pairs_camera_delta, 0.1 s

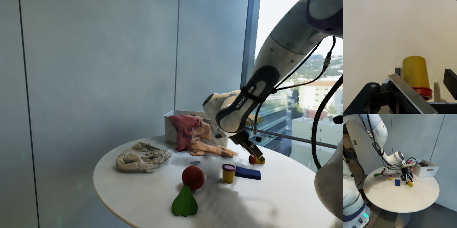R 378 188 798, 67 72 18, 9 15 -98, 62. Camera 331, 4 -99 -15

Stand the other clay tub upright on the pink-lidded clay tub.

position x=+8 y=+12 z=+10 rotation rx=+0.0 ry=-0.2 rz=-0.5 grip=+1
